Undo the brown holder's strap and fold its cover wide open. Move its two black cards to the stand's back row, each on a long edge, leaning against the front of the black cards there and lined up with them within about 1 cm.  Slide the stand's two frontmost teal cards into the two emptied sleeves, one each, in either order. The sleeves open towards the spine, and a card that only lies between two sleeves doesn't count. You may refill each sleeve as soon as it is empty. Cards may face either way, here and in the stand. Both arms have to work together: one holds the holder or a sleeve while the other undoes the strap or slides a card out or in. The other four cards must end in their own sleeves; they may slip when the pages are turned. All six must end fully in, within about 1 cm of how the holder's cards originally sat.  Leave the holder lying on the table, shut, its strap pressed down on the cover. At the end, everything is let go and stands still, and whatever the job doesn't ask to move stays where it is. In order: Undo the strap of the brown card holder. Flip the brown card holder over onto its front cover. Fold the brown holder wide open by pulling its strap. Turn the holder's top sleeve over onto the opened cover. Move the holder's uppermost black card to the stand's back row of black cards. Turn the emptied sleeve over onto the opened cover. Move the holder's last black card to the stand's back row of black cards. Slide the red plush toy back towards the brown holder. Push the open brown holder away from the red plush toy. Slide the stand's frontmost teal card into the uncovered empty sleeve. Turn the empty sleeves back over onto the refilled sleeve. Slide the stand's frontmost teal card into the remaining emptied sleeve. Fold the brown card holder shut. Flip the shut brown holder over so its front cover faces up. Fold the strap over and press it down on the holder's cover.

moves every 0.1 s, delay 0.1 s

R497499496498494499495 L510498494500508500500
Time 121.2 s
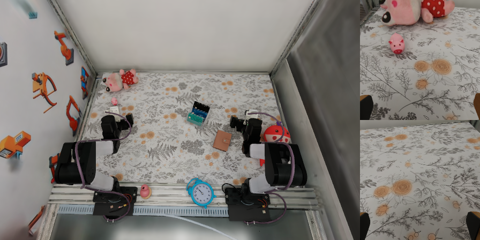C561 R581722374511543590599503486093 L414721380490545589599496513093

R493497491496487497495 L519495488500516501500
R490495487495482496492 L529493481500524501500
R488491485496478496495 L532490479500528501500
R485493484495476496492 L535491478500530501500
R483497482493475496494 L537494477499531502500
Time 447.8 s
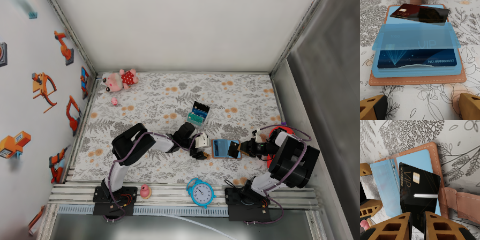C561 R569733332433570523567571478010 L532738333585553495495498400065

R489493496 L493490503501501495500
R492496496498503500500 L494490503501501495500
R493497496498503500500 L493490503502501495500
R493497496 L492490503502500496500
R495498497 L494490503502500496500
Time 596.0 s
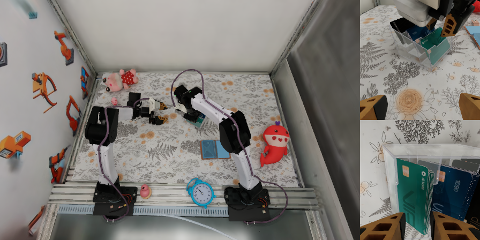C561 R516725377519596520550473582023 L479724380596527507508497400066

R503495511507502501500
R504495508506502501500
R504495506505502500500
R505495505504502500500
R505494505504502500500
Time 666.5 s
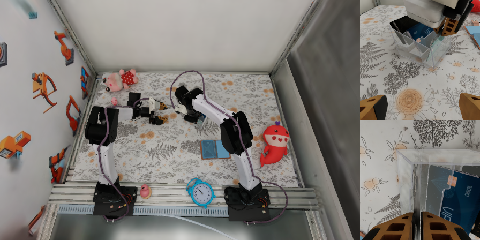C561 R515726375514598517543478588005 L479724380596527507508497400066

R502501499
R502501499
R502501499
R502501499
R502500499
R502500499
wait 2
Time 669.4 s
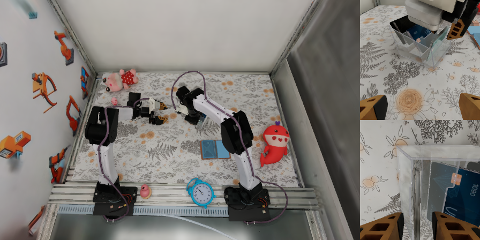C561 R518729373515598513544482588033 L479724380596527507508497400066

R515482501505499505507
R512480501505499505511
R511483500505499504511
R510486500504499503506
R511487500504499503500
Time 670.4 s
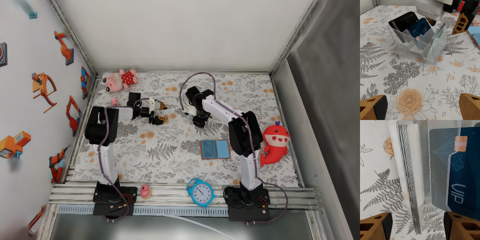C561 R526728372513598513545483588049 L479724380596527507508497400066

R503487500504499503500
R502487500504499503500
R502487500504500503500
R502487500504500503500
R502486500504500503500
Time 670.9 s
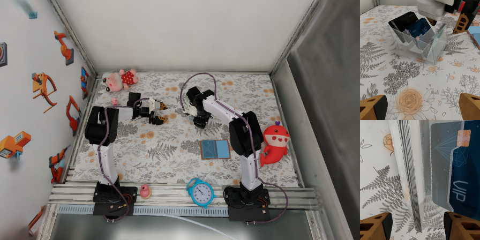C561 R526728372513598513544483588049 L479724380596527507508497400066

R502486500504500503500
R502487500504500502500
R502487500504500502500
R502486500504500503500
R502486501504500503500
R502486501504500503500
R502486501504500503500
R502486501505500503500
R502486501505500503500
R501488501504500502500
R500491500503500502500
R501493499
R501493499
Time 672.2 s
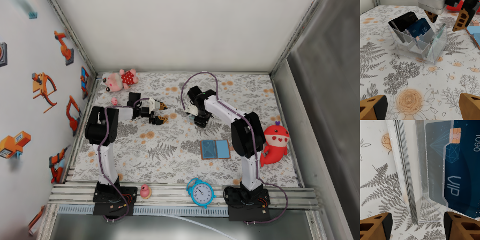C561 R527726372512598515545482588049 L479724380596527507508497400066

R501493499
R501493499
R501493499
R501493499
R501493499
R500493500
R499494500
R499498500
hold
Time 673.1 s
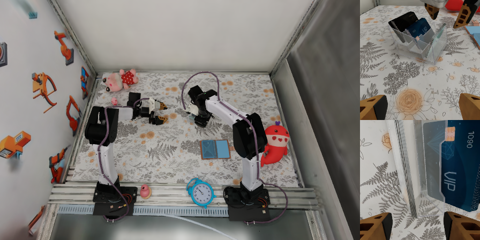C561 R527725372510598517545480587049 L479724380596527507508497400066

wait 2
R501500501500497500500
R502499502500495500500
R503499504500493500500
R504498504500492500500
R503498504500493500496
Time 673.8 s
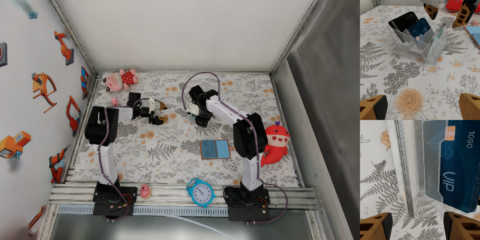C561 R528725373510598517541480589049 L479724380596527507508497400066

R503499503500495500500
R502500502
R502500502
R502500502
R501500502
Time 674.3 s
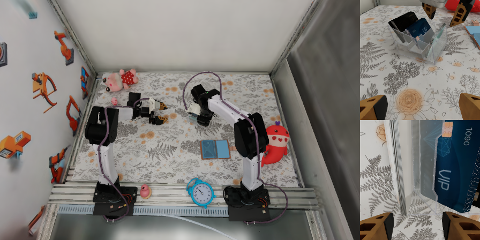C561 R530725374510598517537480591046 L479724380596527507508497400066

R501500502
hold
hold
hold
hold
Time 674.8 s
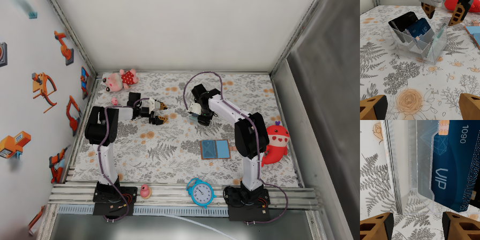C561 R530725374509598517537481591046 L479724380596527507508497400066

hold
R500500500500500501494
R500500500500500500494
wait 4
R500500500500500500495
R500500500500500500495
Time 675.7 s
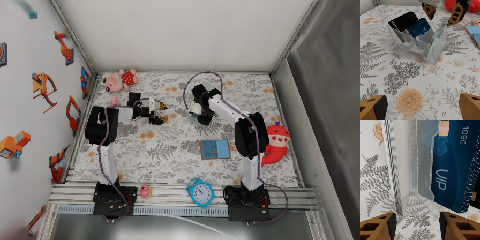C561 R530725374509598517537481591039 L479724380596527507508497400066

hold
hold
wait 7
R500500500500500500493
R500500500500500500493
hold
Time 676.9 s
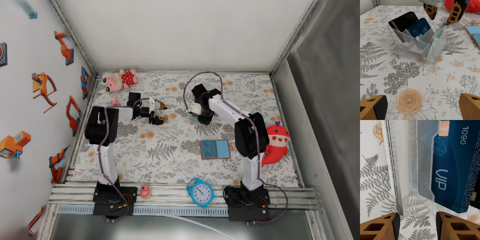C561 R530725374509598517537481591031 L479724380596527507508497400066

hold
hold
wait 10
R500500500500500500511
R500500500500500500511
R500500500500500500507
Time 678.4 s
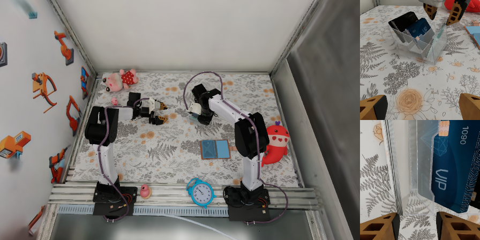C561 R530725374509598517537481591041 L479724380596527507508497400066

hold
hold
hold
hold
R501500501
R502500501
R502500501
R502500501
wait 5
R500500500500500500496
hold
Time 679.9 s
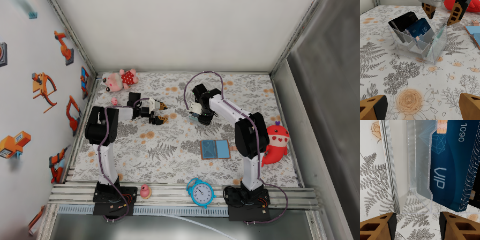C561 R531725375509598517537481591040 L479724380596527507508497400066

hold
hold
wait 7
R500500500500500500493
R500500500500500500493
hold
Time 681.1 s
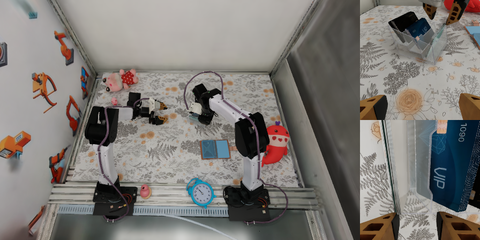C561 R531725375509598517537481591032 L479724380596527507508497400066

hold
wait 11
R500500500500500500493
R500500500500500500493
hold
hold
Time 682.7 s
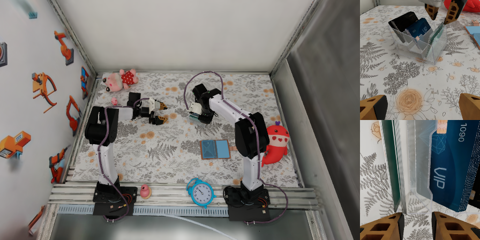C561 R531725375509598517537481591026 L479724380596527507508497400066

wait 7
R500500500500500500494
R500500500500500500494
hold
hold
hold
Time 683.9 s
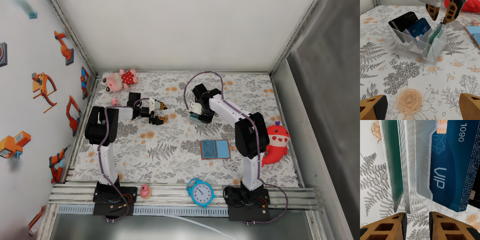C561 R531725375509598517537481591021 L479724380596527507508497400066

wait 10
R499500500500500500493
R500500500500500500493
hold
hold
hold
hold
hold
hold
hold
hold
hold
R500500500500500500495
R500500500500500500495
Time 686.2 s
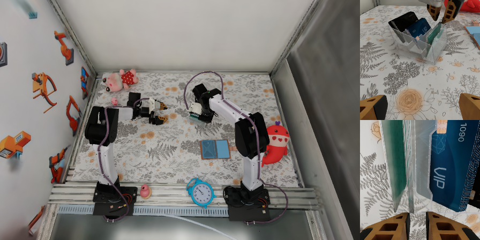C561 R531725375509598517537481591012 L479724380596527507508497400066

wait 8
R499499502
R498499503
R497499505
R496498507
R495498510
R496500510
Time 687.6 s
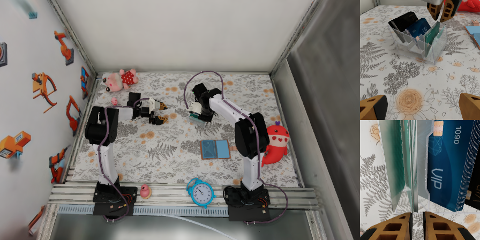C561 R530723376508598519537479591010 L479724380596527507508497400066

R498504506
R499508503497500498500
R500510501496500498500
R500511501496500498500
R500512500496500498500
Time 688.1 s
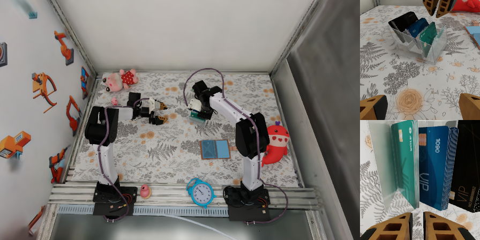C561 R529721378507597522537477590010 L479724380596527507508497400066

R500512499496500498500
R500512499496500498500
R500512499496500498500
R500512499496500498500
R500512499496500498500
R500511499496500498500
R500507499497500498500
R500502499
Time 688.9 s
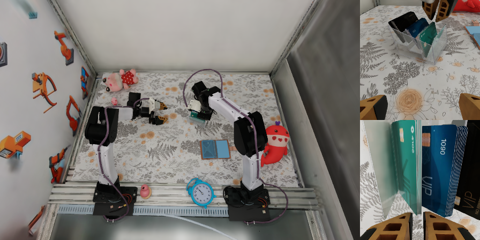C561 R529725378508598518537480591010 L479724380596527507508497400066

hold
hold
hold
hold
hold
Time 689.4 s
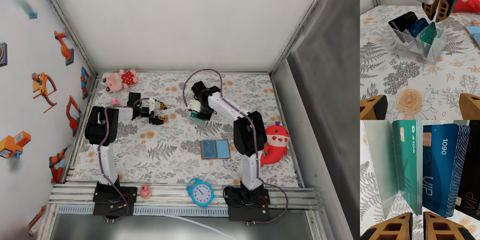C561 R529724378509598518537480591010 L479724380596527507508497400066

hold
hold
hold
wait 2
R500493500
R499486499
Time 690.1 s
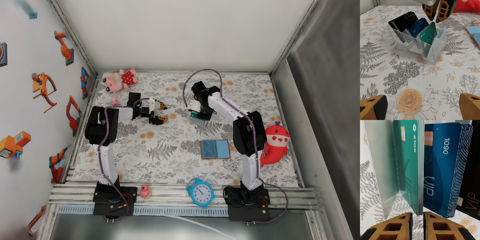C561 R529724378509598518537480591009 L479724380596527507508497400066

R496476496500500500511
R494470492500500500511
R493477489505506504512
R492486487510511507506
R491491486514515510510
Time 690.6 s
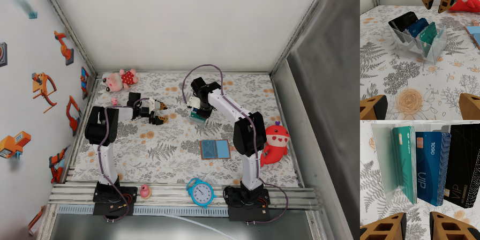C561 R528719376509598518540481590024 L479724380596527507508497400066

R489486494520518513507
R486482503525520515509
R485481507527521515506
R486482509528521515510
R487482510528522515507
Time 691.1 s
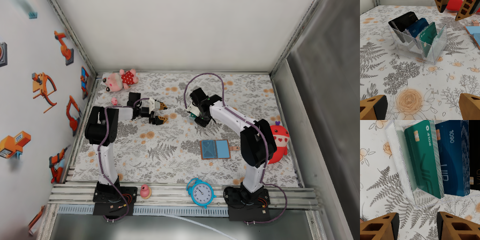C561 R525721370504595532558472576039 L479724380596527507508497400066

R488481509529522516509
R488479510529523516506
R488477510529523517509
R488476511530523517507
R490476509530523517510
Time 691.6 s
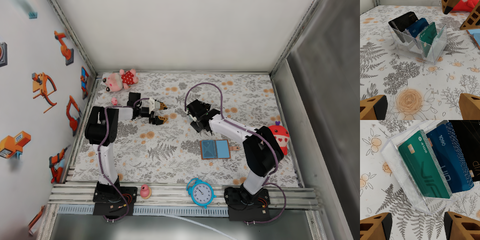C561 R522722368504585552576464554053 L479724380596527507508497400066

R491475508530523518507
R491474508530524518509
R492473508530524519506
R493472507530524519509
R495474506530524519507
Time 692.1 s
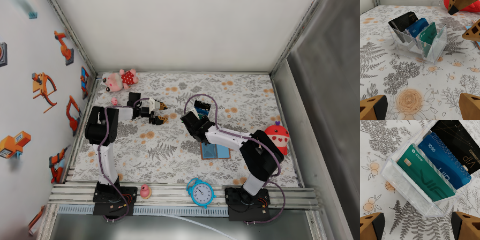C561 R518721367508571570589463527067 L479724380596527507508497400066

R496476504530524519510
R497479503529524518506
R498484501528524517509
R499488500527524517506
R501489498526524517510
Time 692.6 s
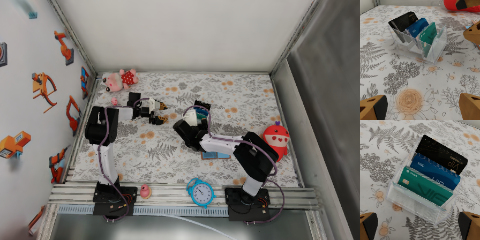C561 R514718366516551584596473498081 L479724380596527507508497400066

R502489497526524517507
R502487496527525517509
R499484496528524517506
R501485502523519514500
R507490505517513509500
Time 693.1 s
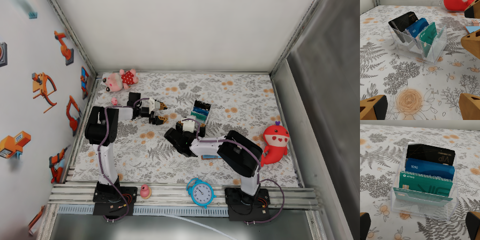C561 R511720365530535589595491471092 L479724380596527507508497400066

R512496507511509505500
R510497508509506504500
R510499508508505503500
R511498506507505502500
R512500505506505501500
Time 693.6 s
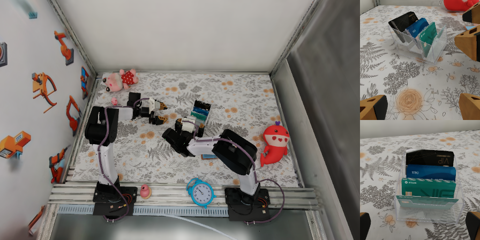C561 R512721367532531589594497467092 L479724380596527507508497400066

R512501505505504500500
R513503506505504499500
R513503505505504499500
R512502503504503499500
R511499501504503499500
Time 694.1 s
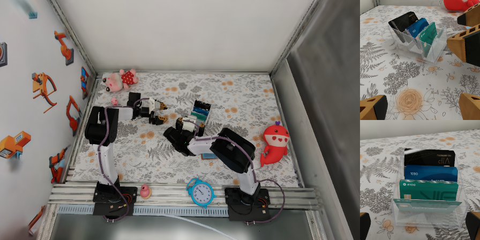C561 R513722369533530589594497467092 L479724380596527507508497400066

R510497500504503500500
R510497500504503500500
R510498500504503500500
R510498500504503499500
R510498500504503499500
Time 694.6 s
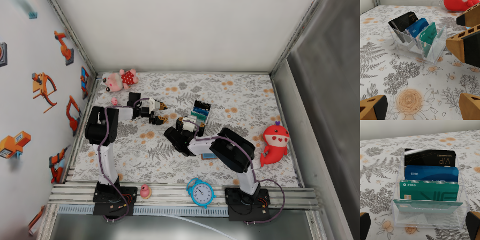C561 R512722369532530590594498467092 L479724380596527507508497400066

R510498499504504499500
R511498499503504499500
R511499499503504499500
R511498499503504499500
R511498499503504499500
R511498499503504499500
R511498499503504499500
R511498499503504499500
R511498499503504499500
R509498499503503500500
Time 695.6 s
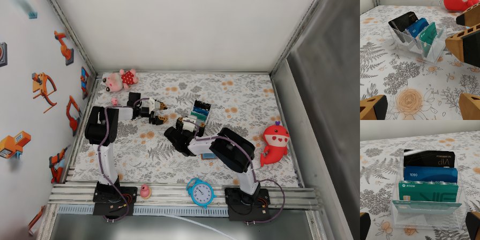C561 R514722369534529590594497466092 L479724380596527507508497400066

R505498500503502501500
R501497500
R499496501
R499497501
R499497501
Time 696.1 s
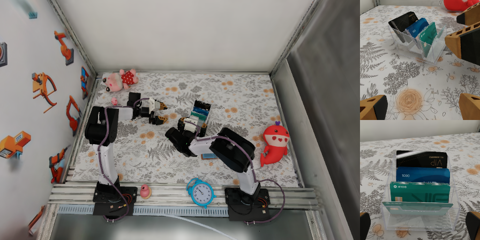C561 R515722369536527589593496464092 L479724380596527507508497400066

R499497501
R499497501
R499498500
R499498500
R499498500
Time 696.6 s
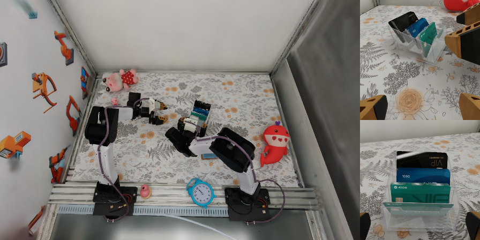C561 R515722369536527589593497464092 L479724380596527507508497400066

R499498500
R499498501
R499498500
R499498500
R499498500
R499498500
R499498500
R499498500
R499498501
R499498500
R499498500
R499498500
R499498500
R499498500
R499498500
R499498500
R499498500
R499498500
R500500503
R501501506
R503503509500501500500
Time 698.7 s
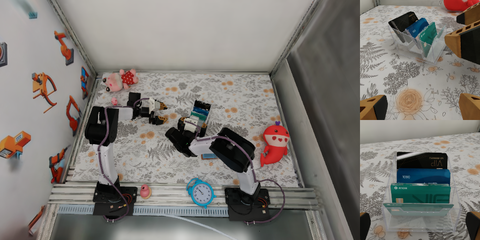C561 R515722369535527590593499463092 L479724380596527507508497400066

R504505510
R502507509
R500507509
R498506508498498498500
R498506509498498499500
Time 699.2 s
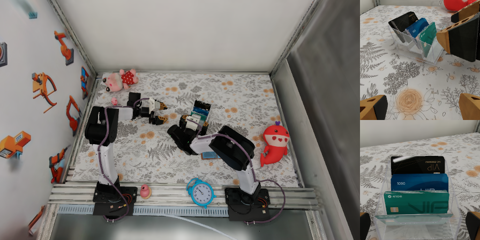C561 R518722372538525589592500461092 L479724380596527507508497400066

R498507508498498499500
R497507507498497499500
R496507507497497499500
R495507507497496499500
R495507505497496499500
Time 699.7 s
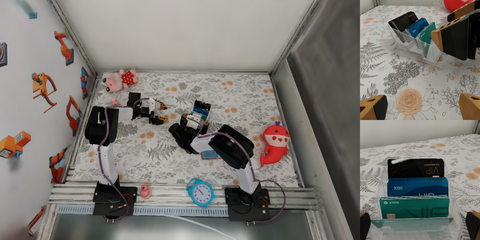C561 R519723374539525589591499460092 L479724380596527507508497400066

R494507504497496500500
R493507503497496500500
R494507502497496500500
R494508502497496500500
R494508502496496499500
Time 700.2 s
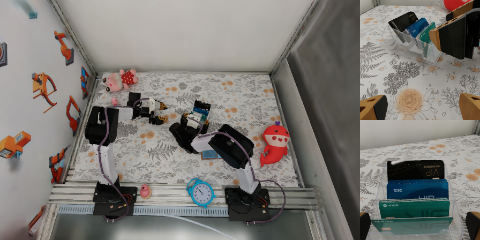C561 R519722375539524589591500460092 L479724380596527507508497400066

R494508502496496499500
R494508502496496499500
R494508502496496499500
R494508502496496499500
R494508502496496499500
R495507502497497499500
R496504502498498500500
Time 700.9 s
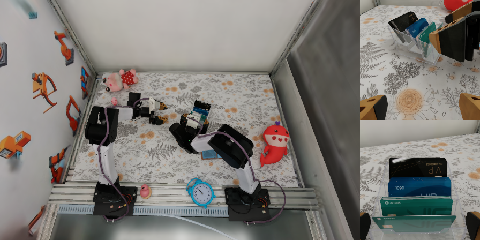C561 R518724375537526589592498462092 L479724380596527507508497400066

R497501501
R498499501
R498499501
R498499501
R499499501
R499499501
R499499501
R499499501
R499499501
R499498501
R499498501
R499498501
R499498501
R499498501
R499498501
R499498501
R499498501
R499499501
R499498501
R499499501
R499499500
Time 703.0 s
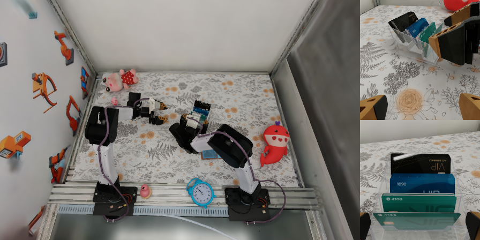C561 R518725376537527589593499462092 L479724380596527507508497400066

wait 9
R500500501
hold
R500500502
R500500502
hold
hold
R501501501
R501502501
R501502501
hold
hold
hold
hold
hold
hold
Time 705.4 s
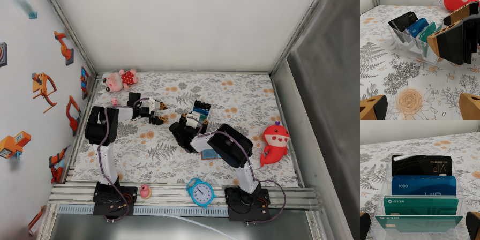C561 R518725376537527589593498462092 L479724380596527507508497400066

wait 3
R500499501
hold
hold
R500499501
R500498501
R500498501
R500498502
R500498502
R500498501
R500498501
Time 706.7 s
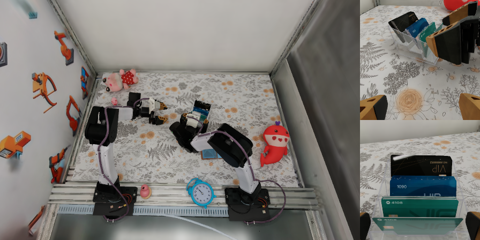C561 R518725377537527589593498462092 L479724380596527507508497400066

R499498500
hold
hold
hold
R499498500
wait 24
R500499501
hold
R501499501
hold
R501499502
R501499502
R501499502
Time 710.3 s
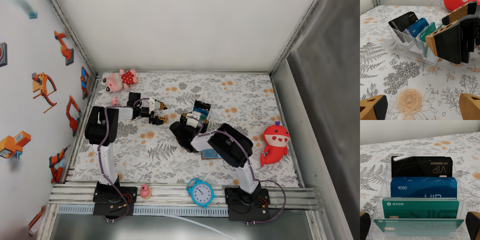C561 R518724377537527589593499462092 L479724380596527507508497400066

R502499502
R502499502
R501499502
R501500502
R501500502
R501500502
R501500502
R501500502
R501500502
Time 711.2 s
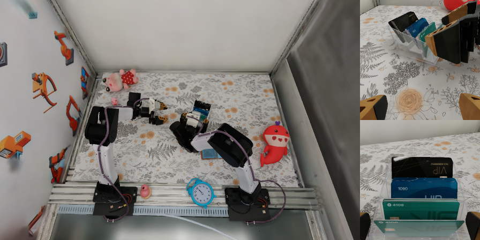C561 R518724377537527589593498462092 L479724380596527507508497400066

hold
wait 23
R501501500
hold
R501502499
R501502499
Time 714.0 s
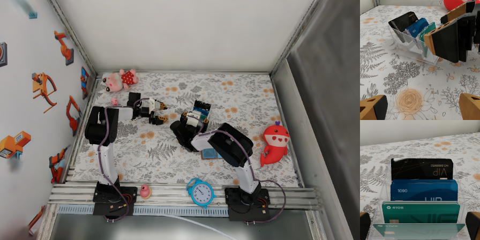C561 R519724378537527589593499462092 L479724380596527507508497400066

R501503499
R501503499
R501503499
R501503498
R501503498
R501503498
R501503499
R501503499
R501503498
R501503498
R501503498
R501503498
R501503498
R501503498
R501503499
R501503499
R501503499
R501503499
R501503499
R501503499
R501503499
R501503499
R501503499
R501503499
R501503499
R501503499
R501503499
R501503499
R501502499
R501502499
R501502499
R500502499
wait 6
